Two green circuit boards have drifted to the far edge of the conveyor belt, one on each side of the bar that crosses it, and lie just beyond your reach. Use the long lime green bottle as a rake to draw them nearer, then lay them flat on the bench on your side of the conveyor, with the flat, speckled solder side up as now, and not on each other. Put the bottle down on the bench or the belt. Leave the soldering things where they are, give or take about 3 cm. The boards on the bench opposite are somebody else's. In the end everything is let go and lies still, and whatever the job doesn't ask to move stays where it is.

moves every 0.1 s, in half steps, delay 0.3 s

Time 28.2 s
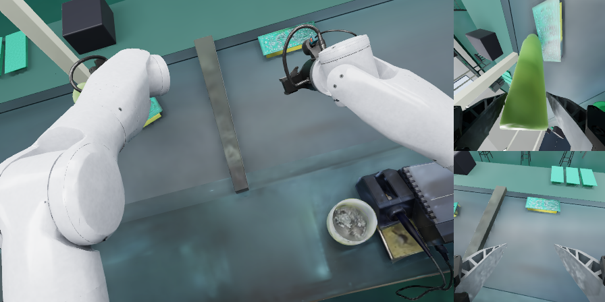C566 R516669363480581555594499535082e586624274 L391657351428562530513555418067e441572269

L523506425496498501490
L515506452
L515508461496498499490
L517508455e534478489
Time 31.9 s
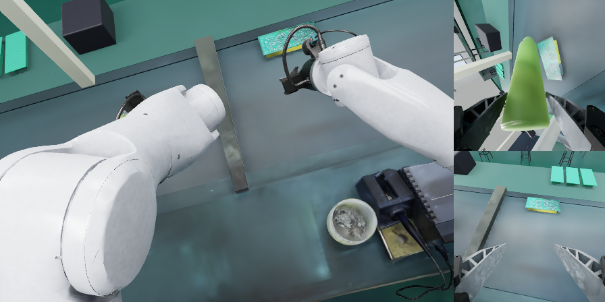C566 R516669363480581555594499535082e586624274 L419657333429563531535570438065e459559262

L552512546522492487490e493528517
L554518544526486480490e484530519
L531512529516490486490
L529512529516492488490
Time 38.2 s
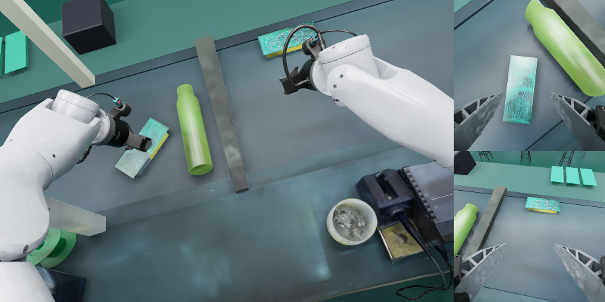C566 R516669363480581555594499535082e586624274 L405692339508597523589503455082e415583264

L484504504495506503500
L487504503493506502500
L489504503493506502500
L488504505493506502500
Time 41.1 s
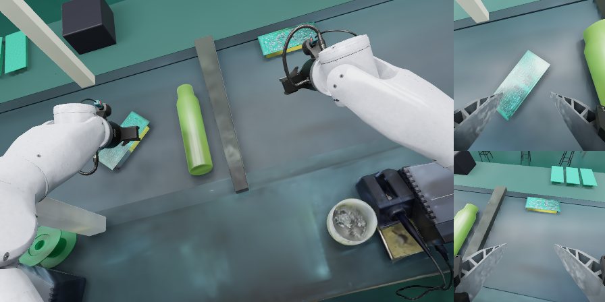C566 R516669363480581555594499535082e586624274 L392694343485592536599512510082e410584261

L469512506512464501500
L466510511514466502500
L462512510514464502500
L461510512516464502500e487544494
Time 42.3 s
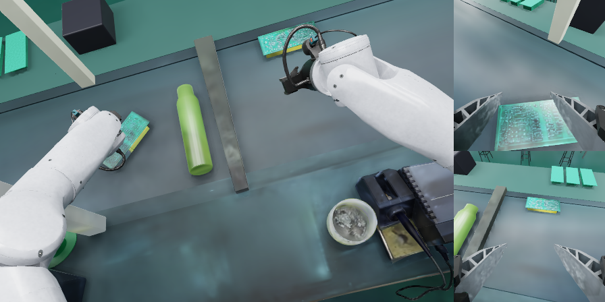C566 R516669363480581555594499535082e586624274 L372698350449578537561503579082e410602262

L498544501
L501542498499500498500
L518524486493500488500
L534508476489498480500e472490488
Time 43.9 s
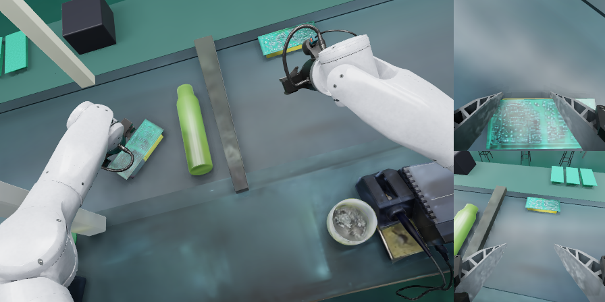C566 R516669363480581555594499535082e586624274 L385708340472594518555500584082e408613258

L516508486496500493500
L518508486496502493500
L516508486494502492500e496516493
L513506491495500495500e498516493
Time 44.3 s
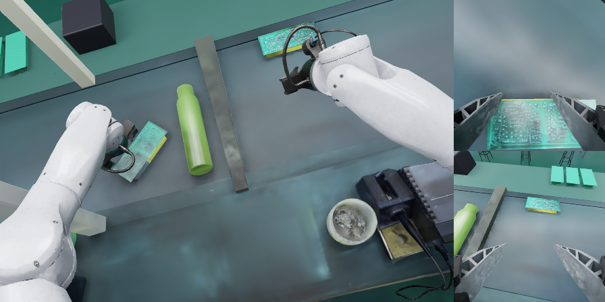C566 R516669363480581555594499535082e586624274 L388709339476596516554500584082e407613258

L505506495
L501504496
L501504496
L501504496
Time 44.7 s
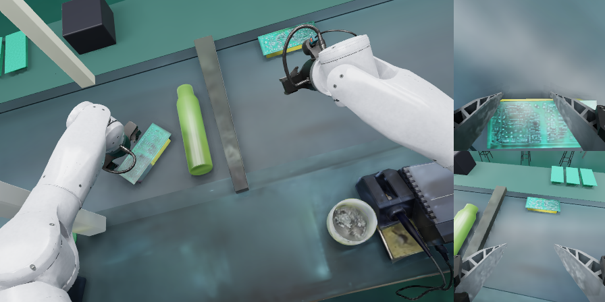C566 R516669363480581555594499535082e586624274 L390709337479597513555500583082e407614257

L501504496
L501504496
L501504496
L501504498
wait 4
L499462502500506500500
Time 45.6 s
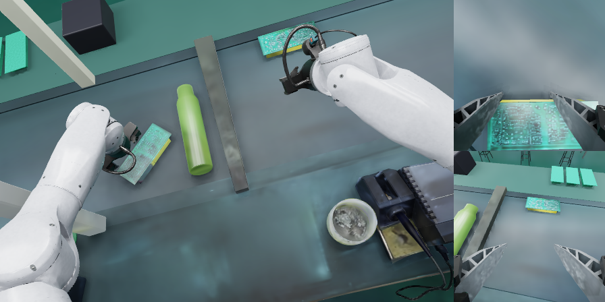C566 R516669363480581555594499535082e586624274 L390710337480597513555500584082e406614256

L497422503500512500500
L495424509500522500500
L500450508500530500500
L503474503500534500500
L499482502498536501500
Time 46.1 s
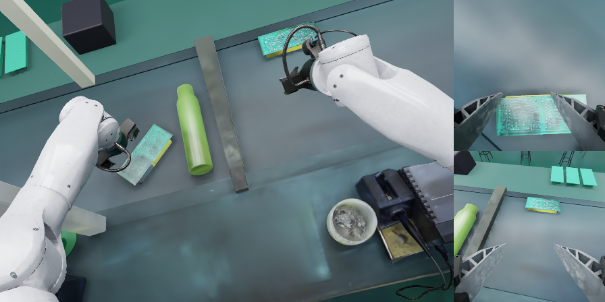C566 R516669363480581555594499535082e586624274 L391702336482597513561501579082e403611255

L498488499498536501500
L499488502498536499500
L500488500498536499500
L499488502499534502500
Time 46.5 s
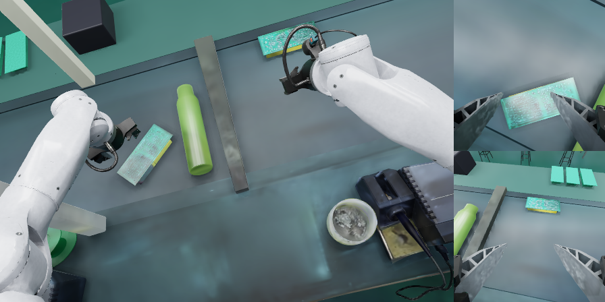C566 R516669363480581555594499535082e586624274 L394698337486598515580502560082e400607254

L501490502498536501500
L504490501498536499500
L503488503498536499500
L504490501498536501500e507470510
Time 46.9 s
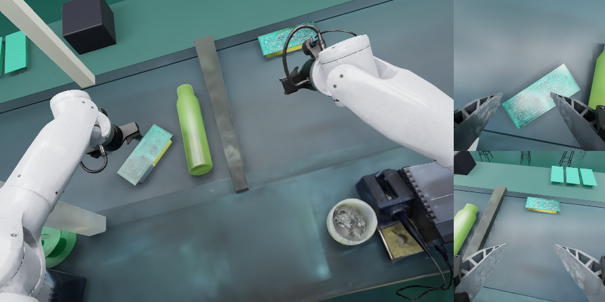C566 R516669363480581555594499535082e586624274 L395697336491598516594502535082e400605253

L503490503498534501500e512464516
L499488502497538503500
L501488502498538501500
L503490503499536502500
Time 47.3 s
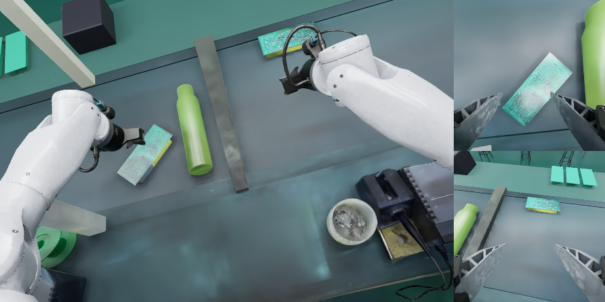C566 R516669363480581555594499535082e586624274 L398696336498599515600501508082e400602254

L505490505499536502500
L505490504498538501500e527470522
L505488505498538501500e531472523
L497486503498538506500
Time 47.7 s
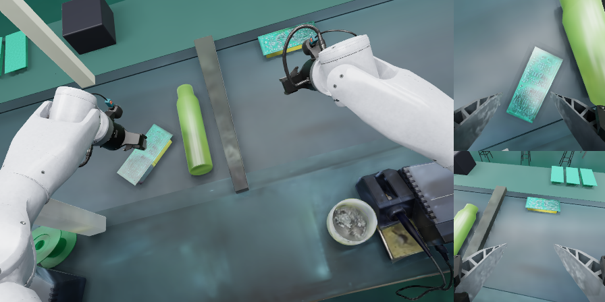C566 R516669363480581555594499535082e586624274 L400695335502599513598501480082e403598257

L499490504499532504500
L503492503498528501500
L498492506500516500500
L496494505
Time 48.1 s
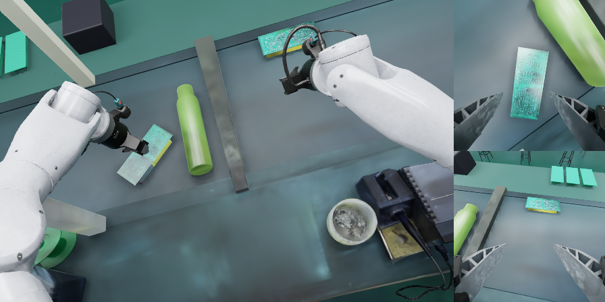C566 R516669363480581555594499535082e586624274 L403694335505599509589500454082e408595261

L495496505
L495496503
L495496503
L497496503
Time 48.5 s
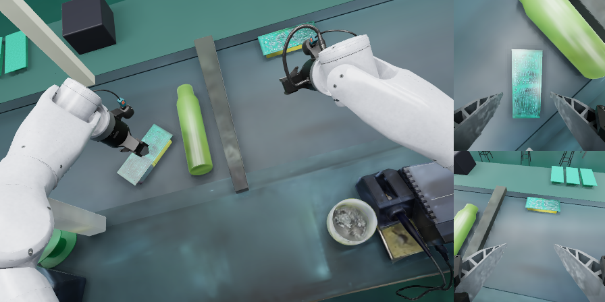C566 R516669363480581555594499535082e586624274 L403694335506599508584499445082e410594262

L495496503
L498496501
hold
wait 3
L501526502
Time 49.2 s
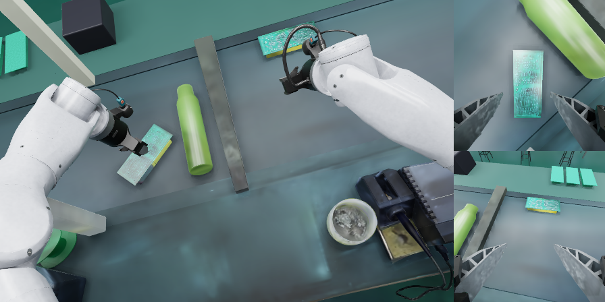C566 R516669363480581555594499535082e586624274 L403693335506599509584500445082e410595262

L503548503499502502500
L508554500
L508530502
L505522504
L507524506
L508526502
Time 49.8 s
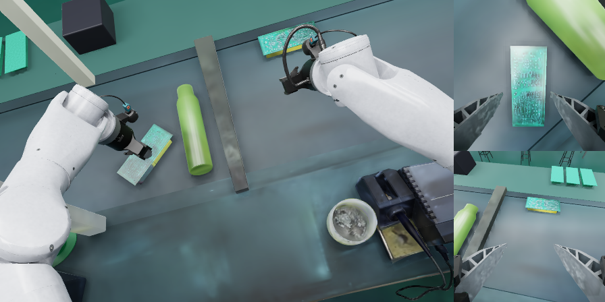C566 R516669363480581555594499535082e586624274 L403702335505600508583500445082e412601263

L508522502498502499500
L508518502
L505516504
L504516501
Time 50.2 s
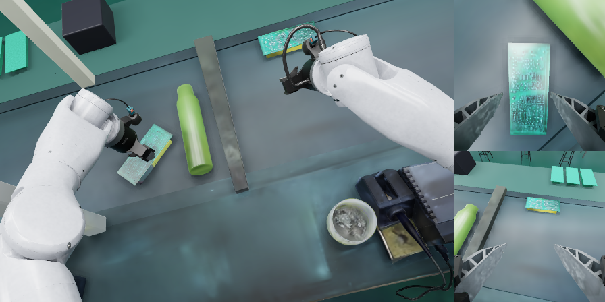C566 R516669363480581555594499535082e586624274 L403705336505600508583500445082e414605264

L504516501
L504514501
L504506501500500500460
L504502501499500502460
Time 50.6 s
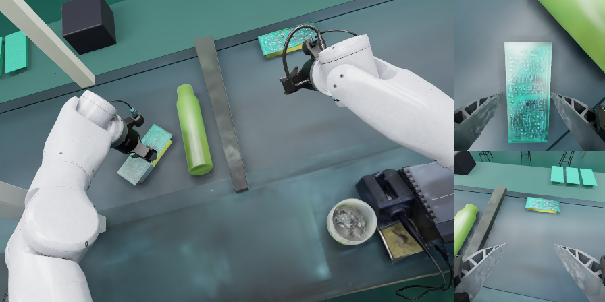C566 R516669363480581555594499535082e586624274 L403708336505600508583500444082e417609265

L502500501500500500460
L502500501500502500460
L502500501500502500460
hold
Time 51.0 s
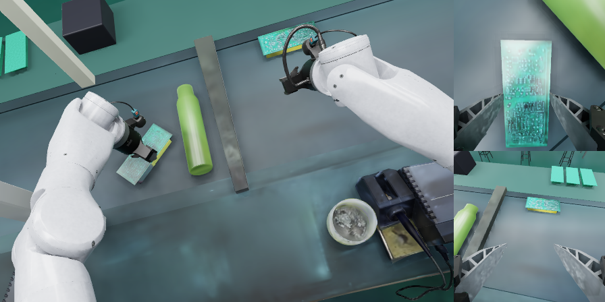C566 R516669363480581555594499535082e586624274 L404710336505600507583500444072e418611265

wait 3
L504464495
L507430490
L512408470
L521414448
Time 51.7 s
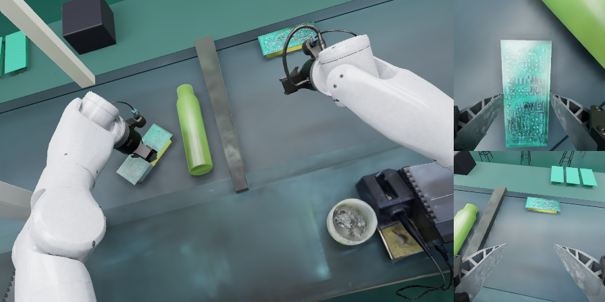C566 R516669363480581555594499535082e586624274 L404709336505600507583500444072e417608264

L530446436
L530474436
L532490430
L520492460e484470477
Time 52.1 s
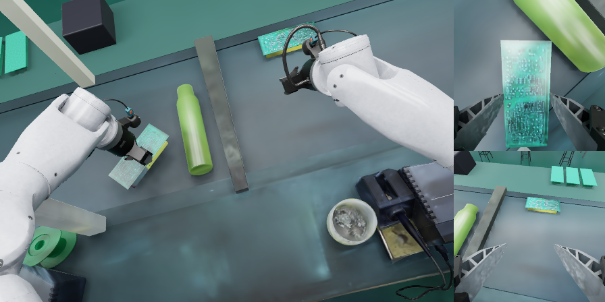C566 R516669363480581555594499535082e586624274 L407695328504600507583501444072e405590258

L519494462e491470481
L519494447
L530496429
L518496457
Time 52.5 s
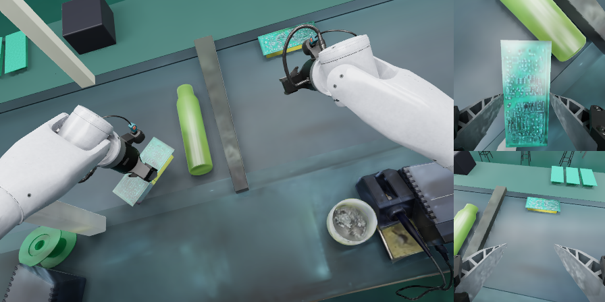C566 R516669363480581555594499535082e586624274 L412692316504600507583501444072e397582250

L518498459e493478481
L521498446e490474475
L526498430
L518496459
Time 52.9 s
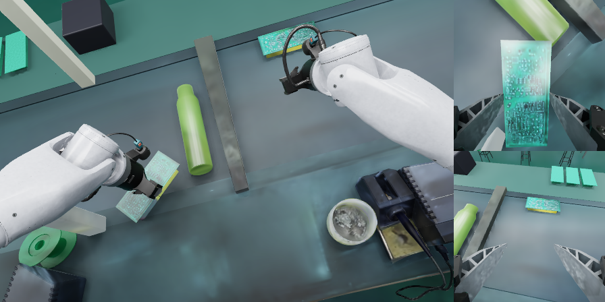C566 R516669363480581555594499535082e586624274 L416692306505600507583500444072e394579245

L518496459
L521496446e492480475
L530500429e493478473
L518498459
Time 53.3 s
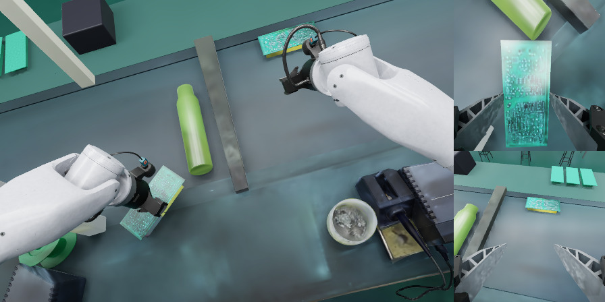C566 R516669363480581555594499535082e586624274 L420692296504600507582500443072e392575240

L520498458
L523498446
L532500430
L520498460e497490487
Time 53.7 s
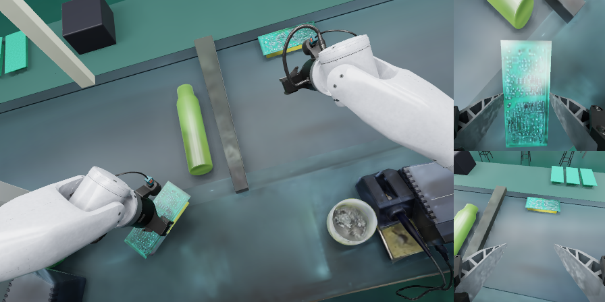C566 R516669363480581555594499535082e586624274 L424692285504600507582500443072e390573236

L518518466e501500502
L515534463
L520540450
L516528465
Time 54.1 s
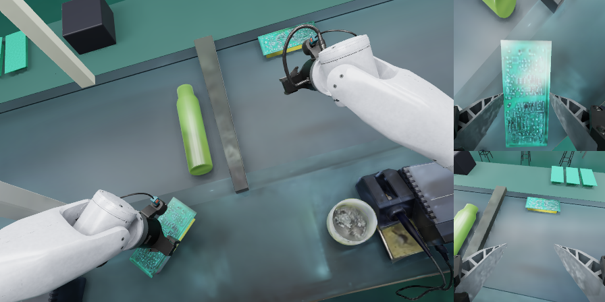C566 R516669363480581555594499535082e586624274 L428693275505600508583500444072e388572232

L510526480
L505528491
L502526494
L502522499
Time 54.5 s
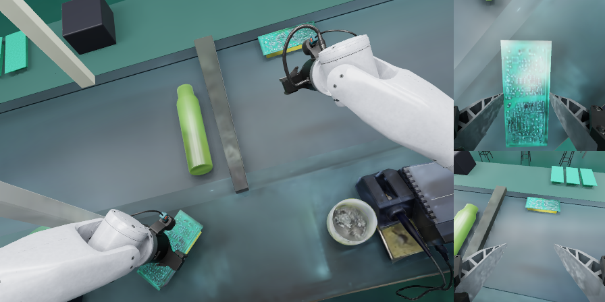C566 R516669363480581555594499535082e586624274 L431700268505600507583500444072e388576233

L502518501
L502514501
L502512501
L502514501
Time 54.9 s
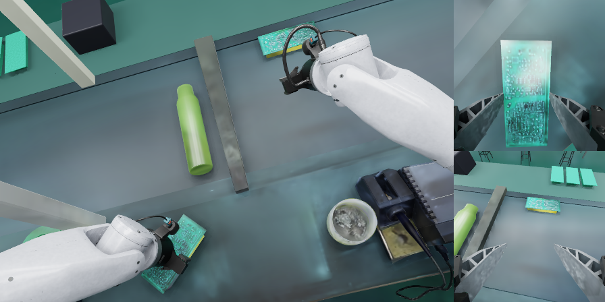C566 R516669363480581555594499535082e586624274 L432705267505600507583500444072e388579236

L502514501
L502508501
hold
L501498504
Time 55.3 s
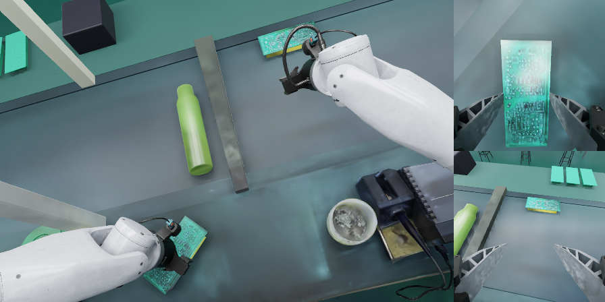C566 R516669363480581555594499535082e586624274 L432708266505600507583500444072e388580237

L501498504
hold
hold
hold
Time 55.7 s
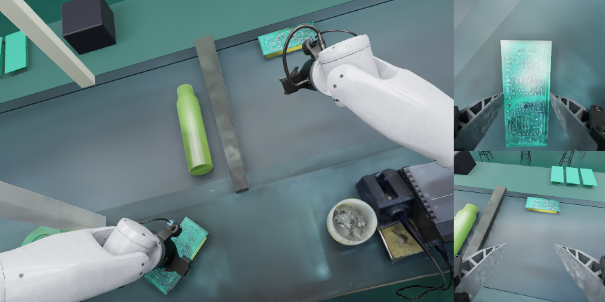C566 R516669363480581555594499535082e586624274 L432708266505600507583500444072e389581238

hold
L500500500500500500514
L500500500500500500511
L500500500500500500509
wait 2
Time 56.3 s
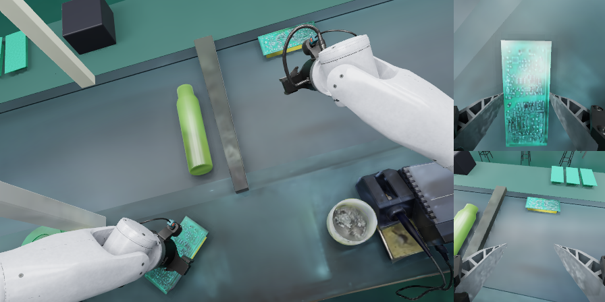C566 R516669363480581555594499535082e586624274 L432708267505600507583500444077e389581238

hold
L499462498
L497422497
L488398492
L474392489
L459420484
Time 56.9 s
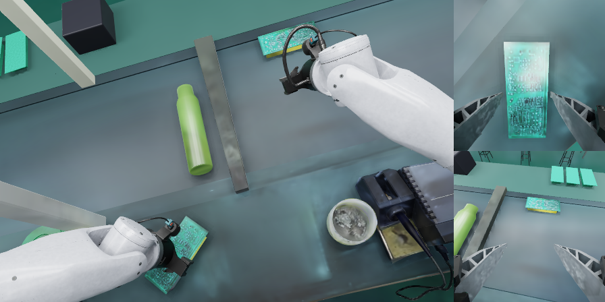C566 R516669363480581555594499535082e586624274 L432703266504600507582500443082e388578234

L447452481
L445466474e509454432
L466476482e522446473
L452478480
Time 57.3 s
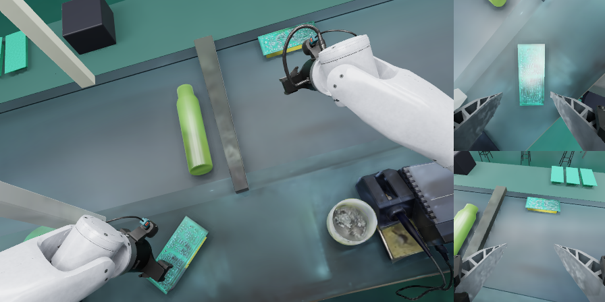C566 R516669363480581555594499535082e586624274 L425686263504600507582500443082e384568216

L444478472
L441478473
L452482480
L461484483
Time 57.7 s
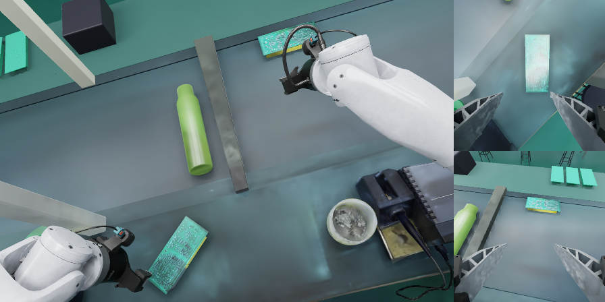C566 R516669363480581555594499535082e586624274 L416681258506600507582499443082e387561206

L466488486
L470490488
L476492489
L480494490
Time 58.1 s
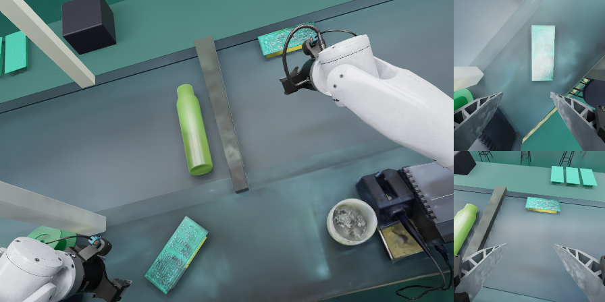C566 R516669363480581555594499535082e586624274 L407677254505600507582500443082e391554200

L484494491
L486494492
L485494494
L485496494
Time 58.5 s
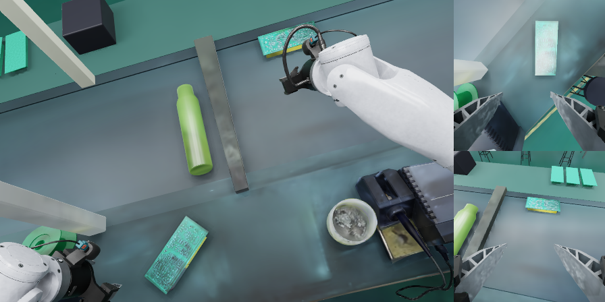C566 R516669363480581555594499535082e586624274 L403676252505600507582500443082e393551199

L489498495
L495498496e507492506
Le507492506
L497500495
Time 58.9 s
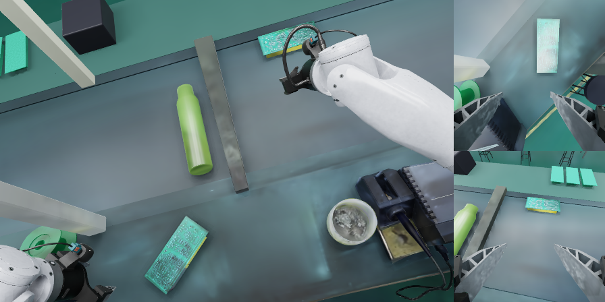C566 R516669363480581555594499535082e586624274 L400675251505600507582500443082e394550198

hold
hold
hold
hold
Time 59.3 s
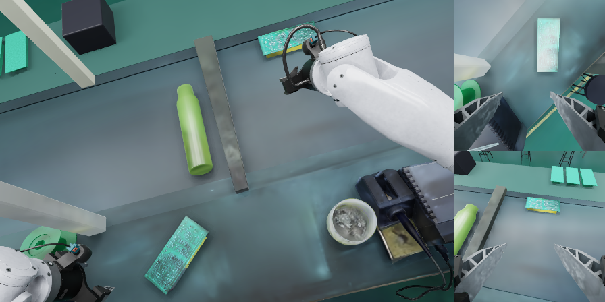C566 R516669363480581555594499535082e586624274 L400674251505600507583500444082e395549198

R475506487504502501500
R448512471508502502500
R448516469
R450514470503500503500e488502507
R444512470508504502500e483506510
R432514462508500502500
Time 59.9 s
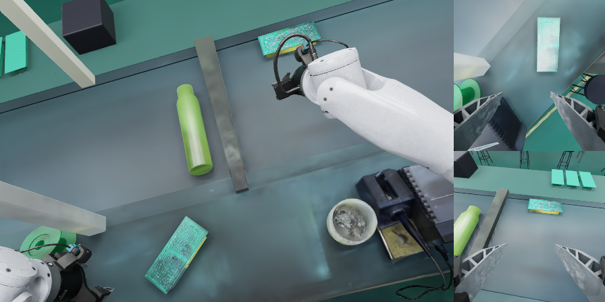C566 R511670361480579558594499533082e584626274 L400674251505600507583500444082e395549198

R430514462508500502500
R433518458506500502500
R431518458505500504500
R430516460505502504500
